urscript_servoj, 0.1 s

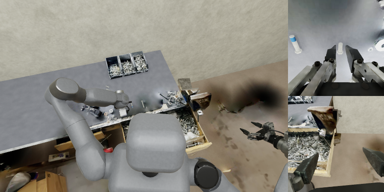R joints -126 39 111 94 40 -23 -75, 304 -565 233, 69 41 -59, 51 -86 0, 88. L joints -52 -56 113 -109 13 6 46, 483 218 13, 32 11 -94, -34 94 0, 20. Camera -120 31 1181, 52 1 -85, 6 -100 2
servoj([-2.2025, 0.6881, 1.9345, 1.6331, 0.7054, -0.3984, -1.3093]) # right
rq_move(0) # right
servoj([-0.9074, -0.9845, 1.9774, -1.9030, 0.2185, 0.1065, 0.8004]) # left
rq_move(198) # left

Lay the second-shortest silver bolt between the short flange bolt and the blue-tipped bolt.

servoj([-0.9489, -0.9696, 1.9692, -1.9200, 0.2044, 0.0788, 0.8238]) # left
rq_move(193) # left
